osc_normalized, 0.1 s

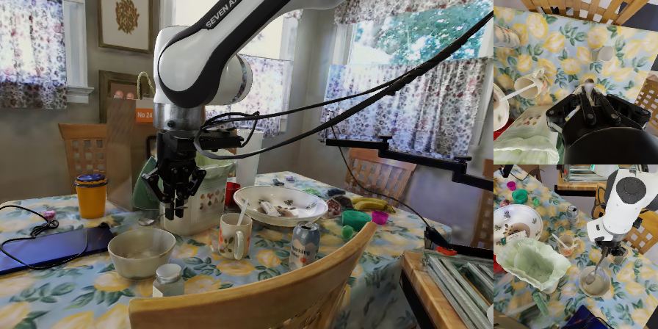R 638 -65 170, 0 0 -100, 59 80 1, 17. Camera 414 460 408, 15 -96 -22, -98 -18 8

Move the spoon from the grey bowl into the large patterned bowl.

[-0.066, -0.026, 0.040, -0.023, -0.002, -0.025, 0.99]
